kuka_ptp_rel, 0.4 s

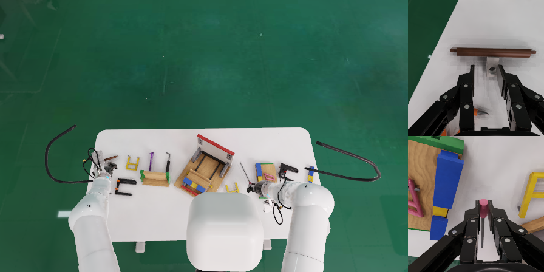R joints -58 75 7 70 71 -9 162, 530 -231 47, 37 15 -92, -38 93 0, 10. L joints 82 -61 -23 -33 136 5 150, 617 518 25, 59 28 -76, 41 -91 -2, 29. Camera 75 8 1393, 47 1 -88, 4 -100 1

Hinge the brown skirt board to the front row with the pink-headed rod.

R: GRIP(0.0)
L: PTP_REL {A1 1.91, A2 -3.44, A3 14.00, A4 6.44, A5 -7.66, A6 -6.37, A7 -6.89}
L: GRIP(25.3)
